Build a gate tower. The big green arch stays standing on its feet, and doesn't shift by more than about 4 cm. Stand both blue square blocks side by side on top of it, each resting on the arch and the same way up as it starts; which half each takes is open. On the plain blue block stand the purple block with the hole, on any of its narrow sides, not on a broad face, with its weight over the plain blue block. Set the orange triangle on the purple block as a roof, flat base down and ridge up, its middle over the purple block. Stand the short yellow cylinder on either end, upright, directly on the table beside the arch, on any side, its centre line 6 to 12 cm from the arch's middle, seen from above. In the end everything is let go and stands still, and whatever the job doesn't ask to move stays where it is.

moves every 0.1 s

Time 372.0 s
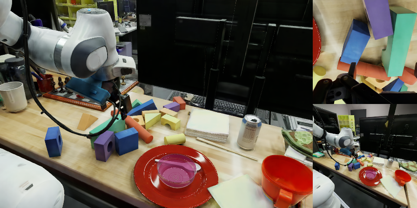C529 R466599406505597522416492554088e422497287

R504503498497505501472
R509506495495509501472
R512507495493511501475
R511506496494511501486
R510506496494511502500
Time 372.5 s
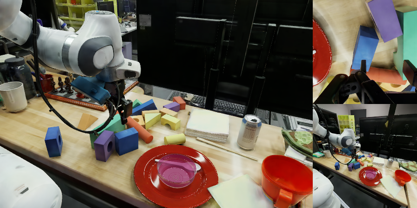C529 R470602404505599512427495568060e422496293

R511506496494511502500
R507504498496506501500
R506503499497505501500
R506503496497507501500
R508504496496507502500
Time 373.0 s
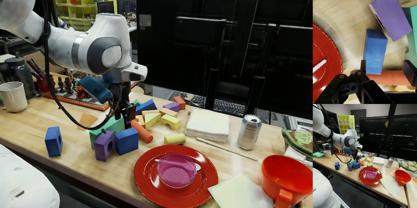C529 R474604402503600506436498577060e423495298

R504502499498503501500
R503502499498503501500
R505503498497505501500
R507504497496506502500
R506503499497505501500
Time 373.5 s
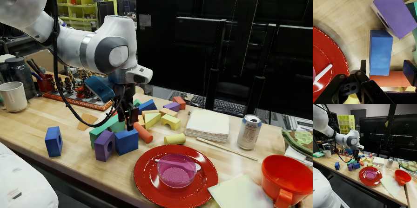C529 R477606401500600500443500582060e425494302

R503501499
hold
hold
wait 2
R499504500
R499510500
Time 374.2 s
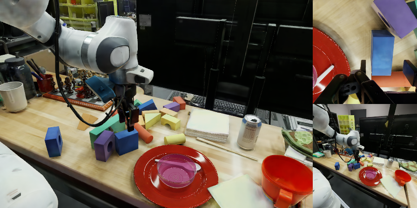C529 R477607401501600499444501583060e426494303

R499514500
R500514501
R501512501
R501512502
R501513501
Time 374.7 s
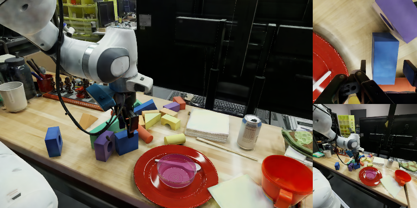C529 R477613401500600499444501583060e428493306

R500511501
R500508501
R501507501
R501508501
R501509501
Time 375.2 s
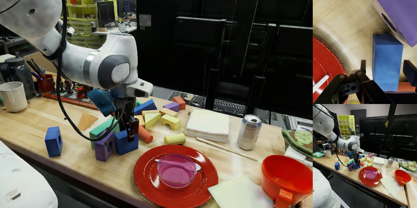C529 R477617400501600499444501583060e429493308

R500506502
R500504501500499500460
R501502501500499500460
R501502501500500500460
R501501501500500500460
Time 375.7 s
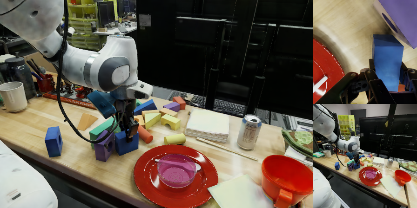C529 R477618401501600499444501583033e430493309

R501501501500500500463
R500501501500500500471
R500501501500500500471
R500487501501500500471
R500473501
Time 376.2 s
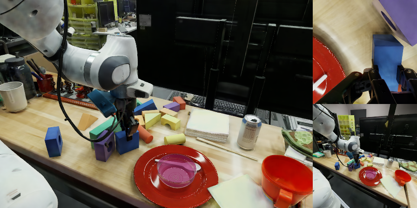C529 R477618401501600499444501583029e430493309

R499455499
R498449498
R496454502499497501490
R495461505499495501490
R492475511500494501490
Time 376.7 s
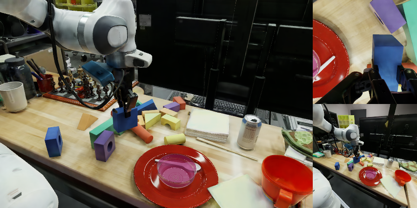C529 R476595402501600499441501581029e423494299

R490483514500494501490
R489494514500494501490
R490498516499493500490
R492502514500493500490
R491502513500494500490
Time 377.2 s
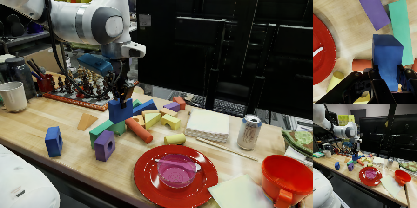C529 R471591410501600499431502572029e426494303

R493502511500494500490
R493502512500493500490
R493502512500493500490
R493503511500494500490
R493502512500494500490
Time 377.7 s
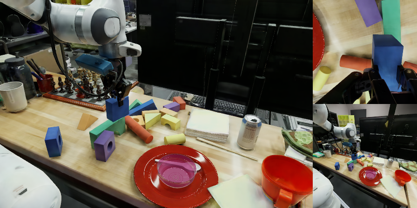C529 R467592416502600499423502564029e428493307

R492502512500494500490
R493502511500494500490
R495501509500495500490
R496501507500496500490
R498501504
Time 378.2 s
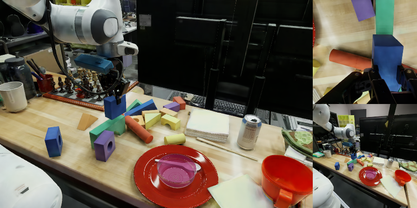C529 R464593421502600499418502557029e430493310

R497501504500498500490
R497500505500497500490
R495501507500496500490
R496501506500496500490
R498501503
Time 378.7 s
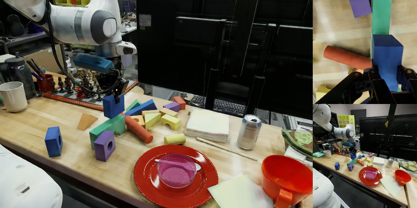C529 R463594423502600499415502553029e431493312

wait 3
R500504500
R500508500500501500490
R500510501
R500508501
R500506500
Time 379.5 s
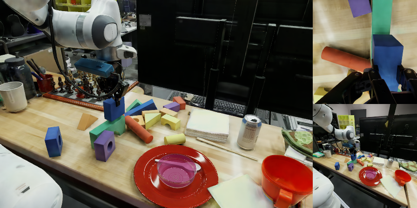C529 R463597424502600499415502553029e431493314

R500507499
R500506500
R500504501
R499503500
R499502500
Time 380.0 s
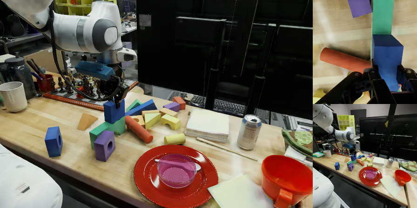C529 R463599423502600499415502553029e432493314

R500502500
R500501500500500500531
R500500500500500500531
R500500500500500500531
R500500500500500500523
